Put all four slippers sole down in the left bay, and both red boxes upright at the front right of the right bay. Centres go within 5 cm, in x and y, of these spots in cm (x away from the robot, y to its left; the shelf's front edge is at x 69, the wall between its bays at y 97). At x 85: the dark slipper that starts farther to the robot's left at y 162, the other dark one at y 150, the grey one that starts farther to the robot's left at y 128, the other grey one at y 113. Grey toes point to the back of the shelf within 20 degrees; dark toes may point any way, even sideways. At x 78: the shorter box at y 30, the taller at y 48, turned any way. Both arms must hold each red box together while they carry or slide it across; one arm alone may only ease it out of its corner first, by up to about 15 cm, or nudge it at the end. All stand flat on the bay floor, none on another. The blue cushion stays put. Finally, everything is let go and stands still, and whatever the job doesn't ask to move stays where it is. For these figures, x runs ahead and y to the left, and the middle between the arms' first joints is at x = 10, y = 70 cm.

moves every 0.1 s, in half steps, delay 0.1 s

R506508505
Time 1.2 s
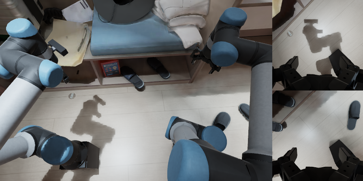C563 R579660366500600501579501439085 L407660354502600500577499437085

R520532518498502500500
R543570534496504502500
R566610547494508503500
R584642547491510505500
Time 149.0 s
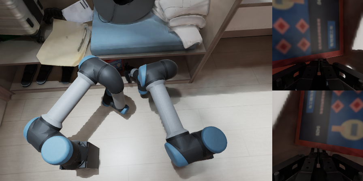C563 R472780460444543571473410534001 L435779446476542587511591460001

R525492488500500500499 L537498492
R523492490 L535496491
R523490488502504502499 L535496493500504500499
R523490488 L535496495500506500499
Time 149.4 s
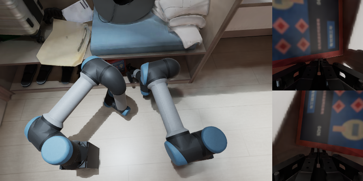C563 R477780458445543572474410534001 L440779444477542588510591459001

R525488488502506500499 L537496496500508500499
R527490489500504500499 L537494496500508498499
R527488489502506500499 L537494496500508498499
R525488488502504502499 L537494496500508498499
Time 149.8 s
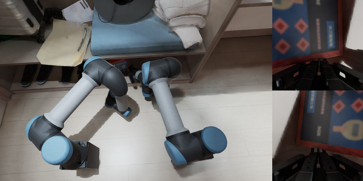C563 R482780455448543574475410535001 L445779443481542588509591458001

R525488488502506500499 L537494496500508500499
R517488492 L528494499500508500499
R519488494502504500499 L528494499500508500499
R521488492502504500499 L532494499502508498499
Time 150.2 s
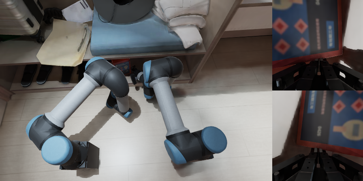C563 R487780453451543575476410536001 L449780442484543589507590458001

R527488491502506500499 L538494498502508498499
R527488491 L538494498502508498499
R527488493502504502499 L538494498500508500499
R527488491502506502499 L538494498500508498499
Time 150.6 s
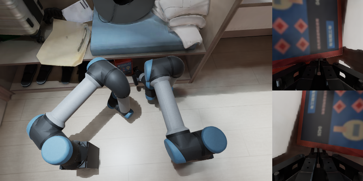C563 R492780451453543577477410537001 L455779442488542590505591458001

R527486491502506500499 L538494498500508498499
R517488496 L528494501500506498499
R516488498502502500499 L528492501502506500499
R520488496502504502499 L532492501502506498499
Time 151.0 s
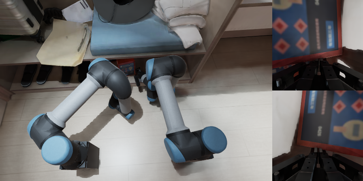C563 R497780449456543579479410538001 L459780441491543590504590457001

R529488493502506502499 L540492500502508498499
R529488493502506500499 L540494500500508498499
R527488493502506500499 L538494500500510500499
R527488493502506500499 L538494500500510498499
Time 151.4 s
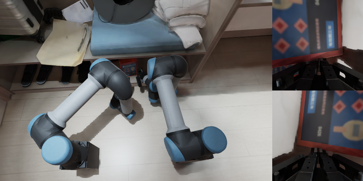C563 R502780447459544580480410539001 L464780441495543590502590457001

R529488493504506500499 L540492502500508498499
R527488495504506500499 L538494502502508498499
R527488495 L538494502502508498499
R527492493500506500499 L538492502502508498499
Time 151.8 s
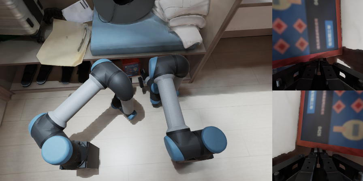C563 R508780446463543582482410539001 L469780441499542591500591458001

R529492493 L542494502500508498499
R529490495502506500499 L542492502500508500499
R529488495502506502499 L542492502500510498499
R529490493502506502499 L542492502500510498499
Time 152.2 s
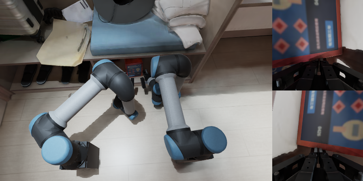C563 R514780444466543584484410540001 L475780441502543590498590457001

R529492493502506500499 L542492502502510498499
R518490498 L532494501
R519492496502504500499 L530494501500506500499
R523494494502504500499 L534494501500506498499
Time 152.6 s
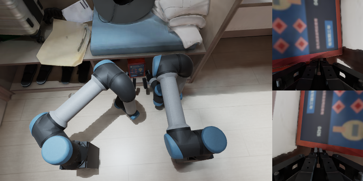C563 R518779443469543585485410540001 L480780441506542590497591458001

R529494493502506500499 L542494502500508498499
R531494495500506500499 L544494504502508498499
R531496495500506500499 L544494504500510500499
R531494495500506500499 L544494502500510500499
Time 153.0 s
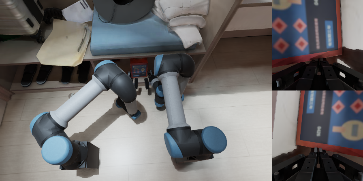C563 R524779442473543586487410541001 L486779441510542590495591458001

R529494493502506500499 L542494502500510500499
R521494494 L534492501502508498499
R522494496502504500499 L536494504500508498499
R524494498502506500499 L538494504500508498499
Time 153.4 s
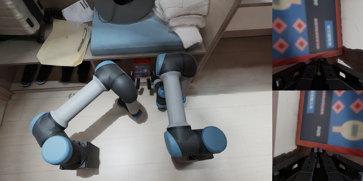C563 R529779441476543587488410541001 L490779442514543589493590458001

R530496497502506500499 L544494504500508498499
R529496495500506500499 L544492504502508498499
R529496495500506500499 L544494504500510498499
R529496495500506500499 L544496504500510500499
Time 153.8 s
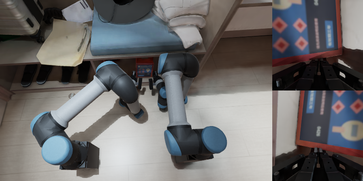C563 R535779440480543588490410542001 L496779443518542589491591458001

R530494497502506502499 L544496504500510500499
R526496497 L540494504502508500499
R524496496502506500499 L540494504500508498499
R526498497500506500499 L540496504500508498499
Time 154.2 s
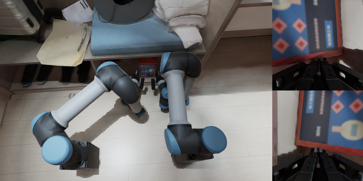C563 R541779440483542589492409542001 L502779444521543588489590459001

R528498497500506500499 L544496504500508498499
R528498497500506500499 L544494504502510500499
R528496497 L544494506500510500499
R528496497500506500499 L544496506500510498499
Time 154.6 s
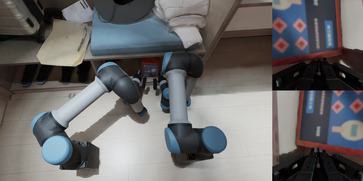C563 R546779439488543590494410542001 L508779445525543587487590459001

R528496497500506500499 L544496504500508498499
R520496498 L534496503502506498499
R520496500502504500499 L536494504500506500499
R522496498502504500499 L538494504500508500499
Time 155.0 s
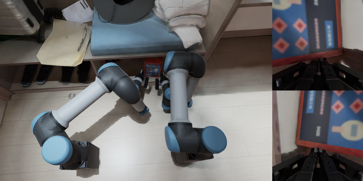C563 R551779439491543590495410543001 L513779446528542586486591460001

R528496499502506500499 L544494504500510500499
R528496499500506500499 L544494504502510498499
R528496499500506500499 L544494504500508498499
R528498497500506500499 L544496502500508498499
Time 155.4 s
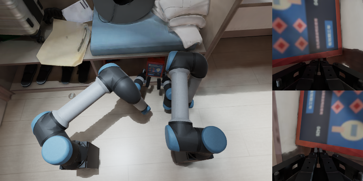C563 R557779439495543590497410543001 L519780447532542585484591460001

R528496499502506500499 L544494504500508500499
R518496500 L532494501500508498499
R518496500502504500499 L532494501500506500499
R520496500500504500499 L536494502500508498499
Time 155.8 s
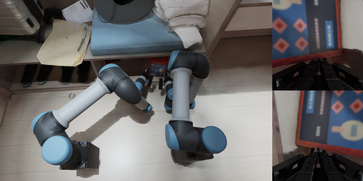C563 R561779438498542591498409542001 L523780448535543583483590461001

R526496499500506500499 L544494504502508500499
R526496499500506502499 L544494504500510498499
R528494501 L542496504500508498499
R528496501502506500499 L544494502500510498499
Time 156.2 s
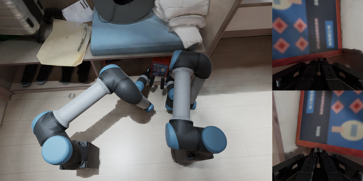C563 R566779438501543590501410543001 L529779450539543582482590461001

R526496499 L542494502502508500499
R522496498502506500499 L538494502500508500499
R522496500500504500499 L538496502500508498499
R524496500500506500499 L540496502500508498499
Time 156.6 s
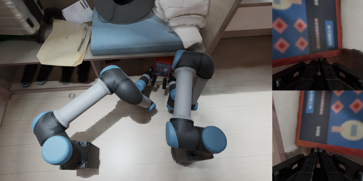C563 R571779438505542590502409542001 L535779451542543580480590462001

R526496501500506500499 L542496504500508498499
R526494501 L542494504500508500499
R526496501502506500499 L544494502500510500499
R528496501 L544494502502510500499
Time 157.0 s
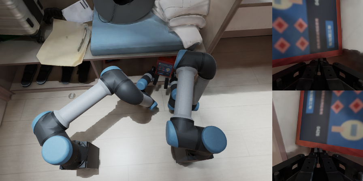C563 R577779438508543590504410542001 L541779452545543578478590463001

R528496501500506500499 L544496502500508498499
R518494500 L534496499500506498499
R518494500500504500499 L532496499500506498499
R520494502502504500499 L536496500502508500499
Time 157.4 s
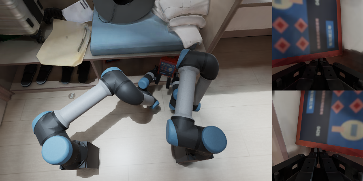C563 R581779437511543590505410543001 L545779453547543577478590464001

R528494503502506500499 L544496502500508500499
R528494503502506500499 L542496502500508500499
R528494501502506500499 L542496500500508498499
R526494501502506500499 L542496500500510498499
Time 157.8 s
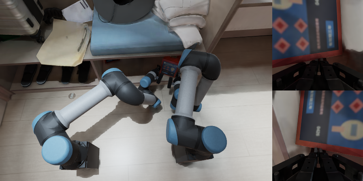C563 R586779437515543589507410542001 L551779455550543575476590465001

R528496501500506500499 L544496500500510500499
R520496502 L534496499500508500499
R520496502500504500499 L534496499500506500499
R522494502502504498499 L536496500
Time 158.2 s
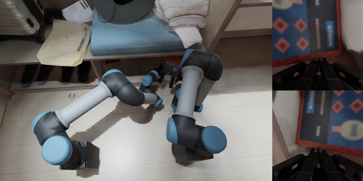C563 R590779437518543588509410542001 L556779456553543573475590466001

R530494503 L544496500500506500499
R530494503502504500499 L542496498500508498499
R528494503 L542496498500508498499
R528494503502506500499 L542496500500508498499
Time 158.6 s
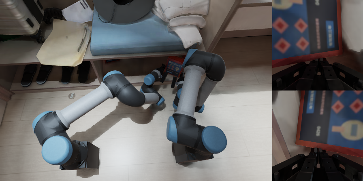C563 R596779437521543588510410542001 L562779457556543571474590466001

R528494505 L542496500502506500499
R522494504 L534496497
R519496496 L512496499
R517496488 L492496501
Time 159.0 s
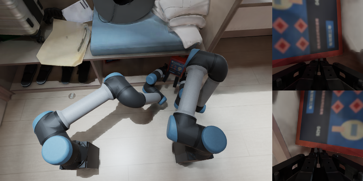C563 R600779437522542588510409541001 L567779457557542571473591467001

R516496485 L488496501
R508492483 L488490497
R502490482 L489486491
R500488480 L485482488
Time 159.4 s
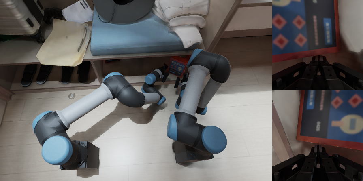C563 R601778434522542588510409541001 L564780456557543570473590467001

R500488482 L487482489
R502486484 L489480491
R501486486 L491482493
R503486488 L491482493
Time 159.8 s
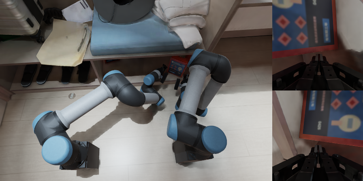C563 R601777431522542588510409541001 L562778454558543570473590467001

R501488490 L490484495
R503488490 L492484495
R503488492 L494486497
R503488492 L494486497
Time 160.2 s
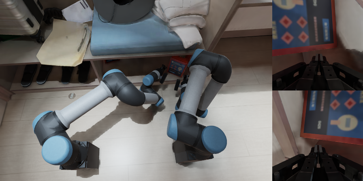C563 R600776428522542588510409541001 L561777452558543570473590467001

R503488494 L494486497
R505488494 L494486497
R504490496 L494486497
R504490496 L496486500
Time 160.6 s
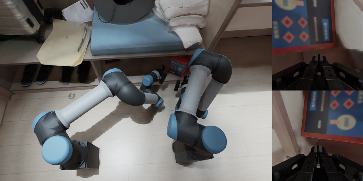C563 R600776427522542588511409541001 L560776451558543570473590467001

R502490496 L496486500
R502490496 L496488500
R504490496 L496488500
R504490496 L498488500
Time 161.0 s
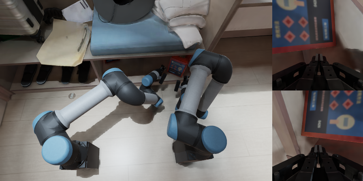C563 R600775426522542588510409541001 L559776451558543570473590467001

R504490496 L498486500
R502490498 L496488500
R502490498 L496486500
R504490498 L496488500
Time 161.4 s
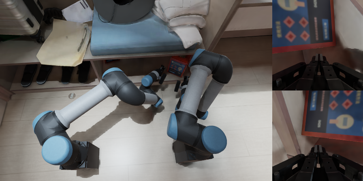C563 R600775425522542588510409541001 L558776450558543570473590467001

R504490496 L496486500
R504490496 L496488500
R502492498 L498488500
R504492500 L500490502
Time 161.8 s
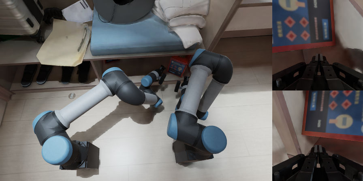C563 R600774424522542588510409541001 L558775450558543570473590467001

R504494502 L500490504
R504494502 L500490504
R504494502 L500492502
R504494502 L498496502
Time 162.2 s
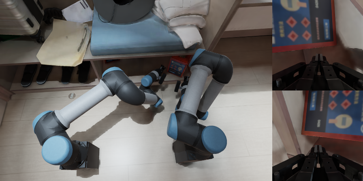C563 R600774425522542588510409541001 L558774450558542570473591468001

R502496500
hold
hold
hold
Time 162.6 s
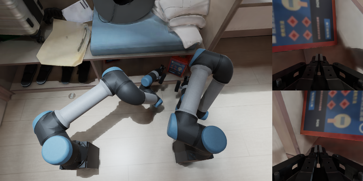C563 R600774425522542588510409541001 L558774450558542570473591468001

hold
L479504512498494500499
L418514538494476501499
L330528572492450501499
L246534589492426501499
L188530585494412501499
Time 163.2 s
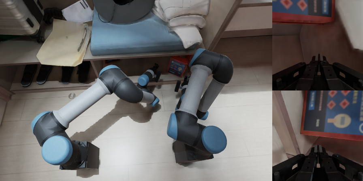C563 R600774425522542588510409541001 L532778460537546581482589458001

L288516549496440502499
L280508530500440500499
L253502514504434500499
L286500511504442502499
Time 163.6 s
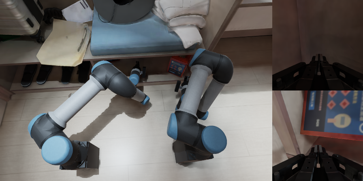C563 R600774425522542588510409541001 L485781468499547588502588453001

L316490496506450503499
L341488486508458503499
L339488482508458503499
L431494491504482502499
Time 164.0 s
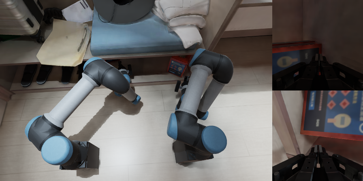C563 R600774425522542588510409541001 L453779466471542586513591460001

L484498498
hold
hold
hold
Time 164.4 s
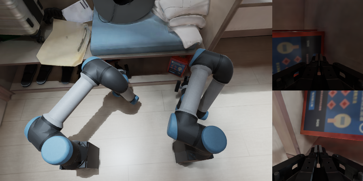C563 R600774425522542588510409541001 L451779466470542586514591460001

L499500512
L498500524
L495502532
L493504531
L493506529
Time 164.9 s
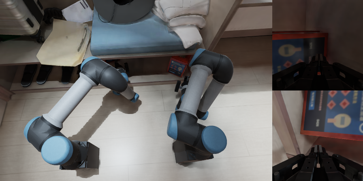C563 R600774425522542588510409541001 L450778471470542586514591461001

L495508530
L495510530
L493510529
L493510529
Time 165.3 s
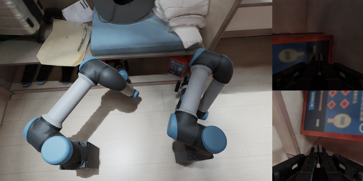C563 R600774425522542588510409541001 L450777477470542586514591461001

L493510527
L501510528
L507510527
L513510527
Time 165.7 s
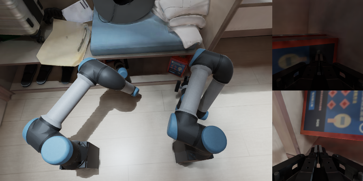C563 R600774425522542588510409541001 L450777482470542586514591461001

L514510525
L512510523
L512510521
L514512523
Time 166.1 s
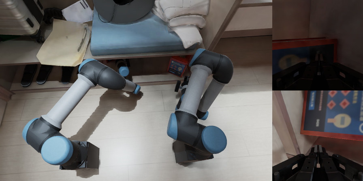C563 R600774425522542588510409541001 L452777487470542586514591461001

L516512524
L518512526
L511510515
L503510494
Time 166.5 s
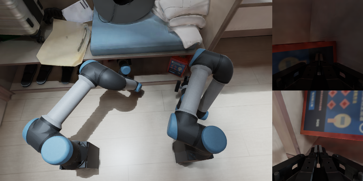C563 R600774425522542588510409541001 L456777492470542586514591461001

L497510474
L497508466
L499504470
L490502477
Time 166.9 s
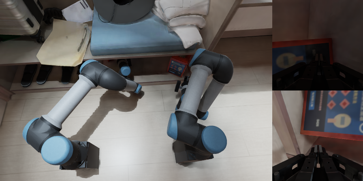C563 R600774425522542588510409541001 L455779487470542585514591460001

L479500484
L473500485
L471500485
L473500485
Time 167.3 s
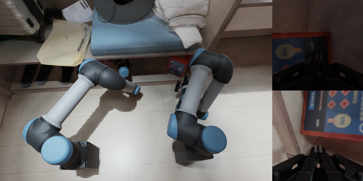C563 R600774425522542588510409541001 L450779484470542586514591460001

L471500487
L477500490
L477500490
L475500487
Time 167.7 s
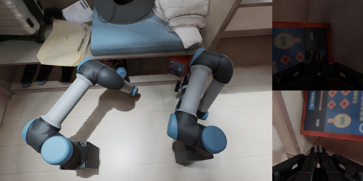C563 R600774425522542588510409541001 L446779482470542586514591460001

L471500487
L471500487
L473500487
L473502487
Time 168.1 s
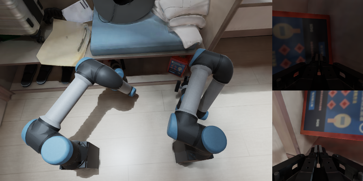C563 R600774425522542588510409541001 L441779479470542586514591460001

L477500490
L485500492
L487500493
L487500493
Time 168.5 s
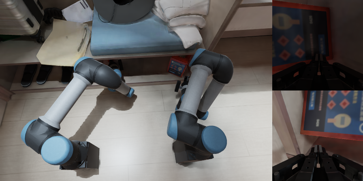C563 R600774425522542588510409541001 L437779478470542586514591460001

L483500492500502500499
L484500494
L486502495
L488500495
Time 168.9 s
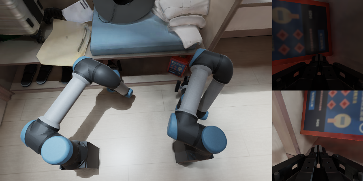C563 R600774425522542588510409541001 L434779477470542586514591460001

L489500493
L490500495
L490500495
L492500497
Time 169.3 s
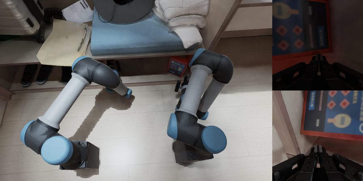C563 R600774425522542588510409541001 L433779476470542586514591460001

L492500495
L494500497
L494500497
L494500497
